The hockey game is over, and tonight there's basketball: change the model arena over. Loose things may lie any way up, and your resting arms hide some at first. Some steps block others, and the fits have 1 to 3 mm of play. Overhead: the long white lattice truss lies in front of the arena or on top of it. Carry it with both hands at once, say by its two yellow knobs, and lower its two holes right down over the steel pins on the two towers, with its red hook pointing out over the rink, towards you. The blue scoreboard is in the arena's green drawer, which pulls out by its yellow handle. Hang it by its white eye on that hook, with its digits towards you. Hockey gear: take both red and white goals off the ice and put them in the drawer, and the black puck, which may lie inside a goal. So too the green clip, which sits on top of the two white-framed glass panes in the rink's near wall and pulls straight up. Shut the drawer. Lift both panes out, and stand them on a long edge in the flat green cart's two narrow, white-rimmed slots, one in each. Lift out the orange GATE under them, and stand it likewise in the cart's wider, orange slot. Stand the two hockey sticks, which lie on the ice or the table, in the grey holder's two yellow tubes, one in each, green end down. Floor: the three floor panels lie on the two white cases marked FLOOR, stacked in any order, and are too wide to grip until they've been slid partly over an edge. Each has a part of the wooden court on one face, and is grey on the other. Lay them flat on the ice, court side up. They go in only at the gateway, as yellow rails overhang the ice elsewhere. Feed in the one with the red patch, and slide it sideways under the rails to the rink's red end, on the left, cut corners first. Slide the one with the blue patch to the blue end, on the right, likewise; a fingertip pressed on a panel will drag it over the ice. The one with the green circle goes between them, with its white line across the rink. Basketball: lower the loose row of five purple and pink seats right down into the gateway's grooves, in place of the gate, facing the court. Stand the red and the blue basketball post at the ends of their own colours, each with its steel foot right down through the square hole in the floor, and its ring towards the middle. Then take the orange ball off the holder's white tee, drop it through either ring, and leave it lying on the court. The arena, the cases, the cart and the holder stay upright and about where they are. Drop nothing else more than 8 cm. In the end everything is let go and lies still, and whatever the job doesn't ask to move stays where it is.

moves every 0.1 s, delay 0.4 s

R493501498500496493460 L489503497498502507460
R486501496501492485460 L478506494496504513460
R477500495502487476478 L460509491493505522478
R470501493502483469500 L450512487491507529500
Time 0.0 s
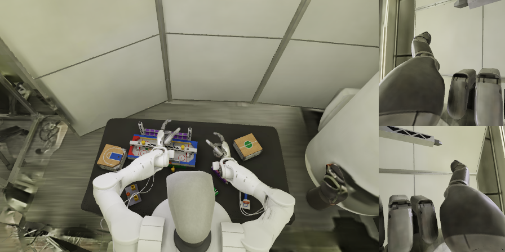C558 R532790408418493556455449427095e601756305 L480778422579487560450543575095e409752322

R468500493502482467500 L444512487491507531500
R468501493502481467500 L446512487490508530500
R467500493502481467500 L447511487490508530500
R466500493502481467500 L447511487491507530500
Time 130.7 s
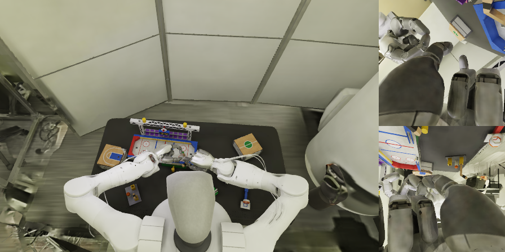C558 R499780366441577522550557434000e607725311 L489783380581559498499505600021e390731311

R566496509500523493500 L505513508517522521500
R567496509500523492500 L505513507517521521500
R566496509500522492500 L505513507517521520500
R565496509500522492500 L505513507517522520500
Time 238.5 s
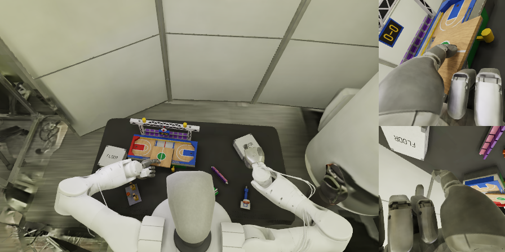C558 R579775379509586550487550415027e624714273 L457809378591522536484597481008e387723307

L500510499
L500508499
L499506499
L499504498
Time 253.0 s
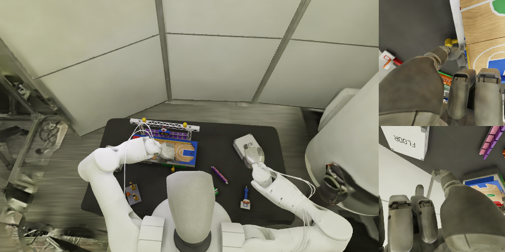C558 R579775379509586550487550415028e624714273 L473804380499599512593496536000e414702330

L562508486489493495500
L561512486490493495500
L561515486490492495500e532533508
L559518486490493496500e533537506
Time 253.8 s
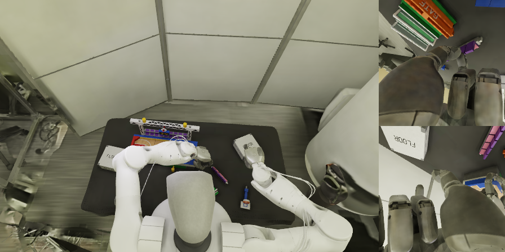C558 R579775379509586550487550415028e624714273 L530806371518597482580496560000e441717341

L504502498e500507499
Le497505500
hold
hold
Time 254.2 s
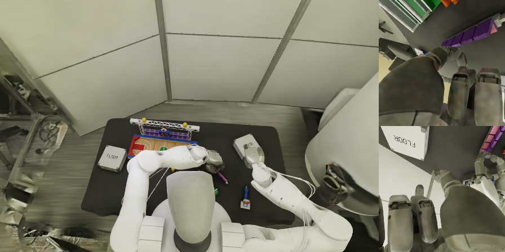C558 R579775379509586550487550415028e624714273 L545812367523594475576498565000e451728341

hold
L500505498500500499519
L501511496500500499519
L503515495500500499514
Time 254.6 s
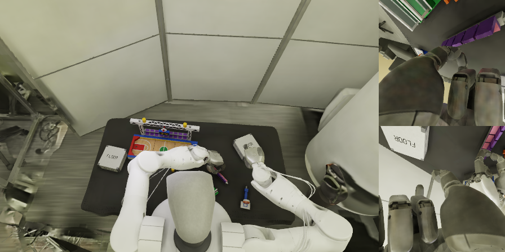C558 R579775379509586550487550415028e624714273 L546812367523594475576499565000e451729341

L504516495
L503510496
L502505497e497510498
L501502499e496508499
hold
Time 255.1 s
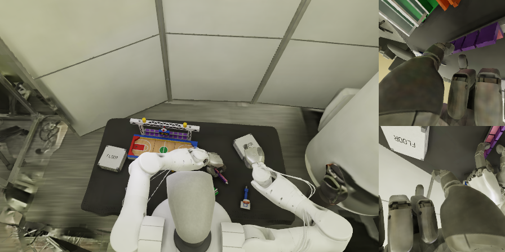C558 R579775379509586550487550415028e624714273 L547817366525594475576497565017e452732340

hold
hold
L500500501500500500482
L500500500500500500482
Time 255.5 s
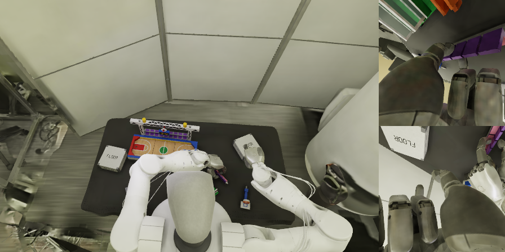C558 R579775379509586550487550415028e624714273 L547819365525594475576497565017e452736340

hold
hold
hold
hold
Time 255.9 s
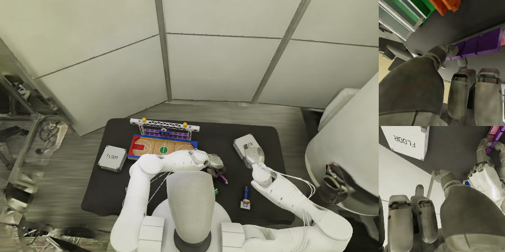C558 R579775379509586550487550415028e624714273 L547819365525594475576497565005e452735340

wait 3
L500493500
L500486500
L499476502
L498469502500499500498
L477466507500494500498
L456467511500489500498e446479499
L447468515500486500498e440481493
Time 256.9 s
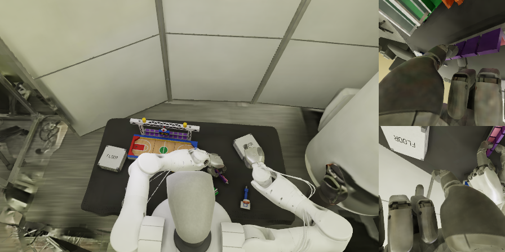C558 R579775379509586550487550415028e624714273 L547815365525594475576498565005e450733340

L447469513500487500498
L446473514500487500498
L444477514500486500498
L442483514500485500498
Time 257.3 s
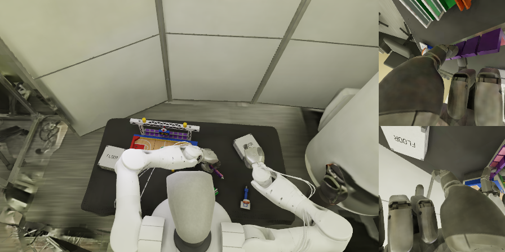C558 R579775379509586550487550415028e624714273 L535801367527594477568498573005e435724340

L441488514500485500498
L440496514500485500498
L440503514500485500498
L441510513500485500498e467509469
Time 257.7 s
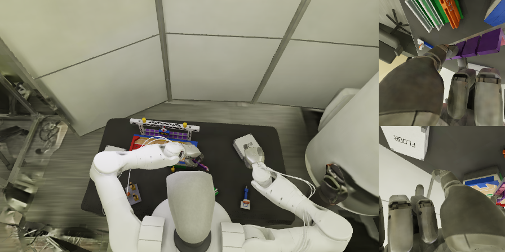C558 R579775379509586550487550415028e624714273 L511790372531594483552498585005e413716332

L442514513500485500498e471511470
L445518512500486500498
L447520512500487500498
L465514507500492500498
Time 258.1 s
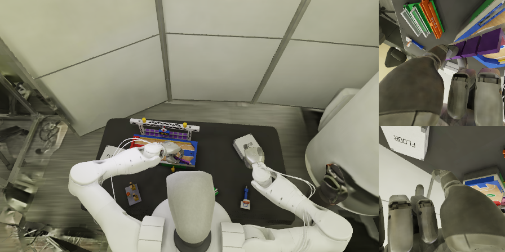C558 R579775379509586550487550415028e624714273 L486790377534594490532498595005e396716319

L482507503500496500498
L494502502
hold
hold
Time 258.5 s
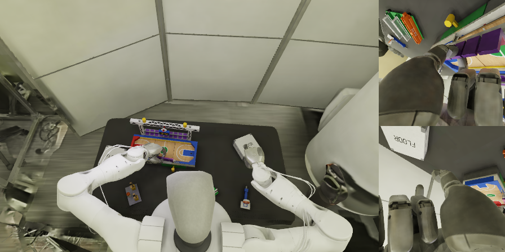C558 R579775379509586550487550415028e624714273 L463797382535594497513499599005e388719309

hold
hold
L500501501
L500503501501499499498
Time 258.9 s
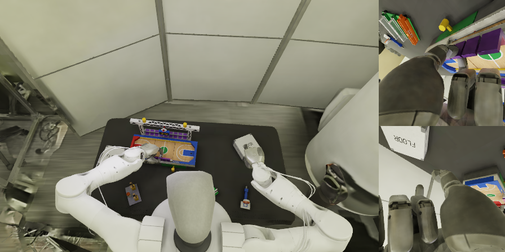C558 R579775379509586550487550415028e624714273 L460798382535594497511499599005e387720307

L500502500
L500503500
L500504500
L500504500
L499504500
L499503500
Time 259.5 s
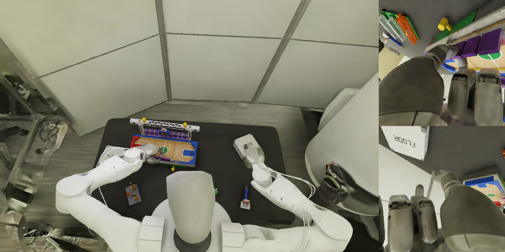C558 R579775379509586550487550415028e624714273 L460799382536593499510498599005e387720308

L500503500
L500504500
L500503499
hold
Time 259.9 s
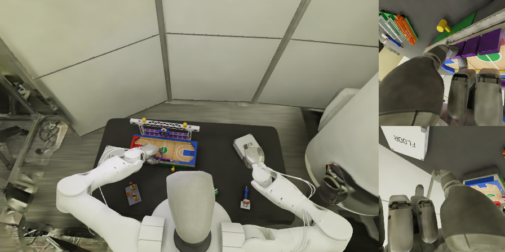C558 R579775379509586550487550415028e624714273 L460800383536593499510498599005e387720308

hold
hold
L500503500
L500506500
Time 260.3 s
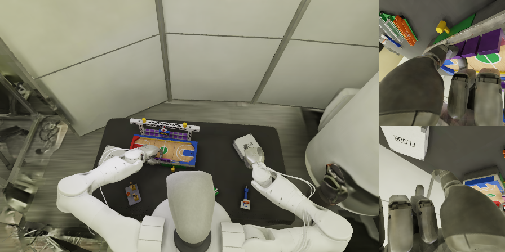C558 R579775379509586550487550415028e624714273 L460801383536593499510498599005e388721309

L500509500
L500510500
L500507500
L500504500
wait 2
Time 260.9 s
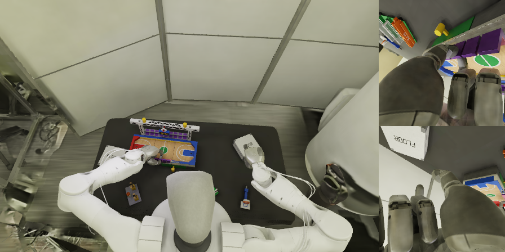C558 R579775379509586550487550415028e624714273 L460804383536593499510498599005e388722309

hold
hold
L500500500500500500517
L500500500500500500517
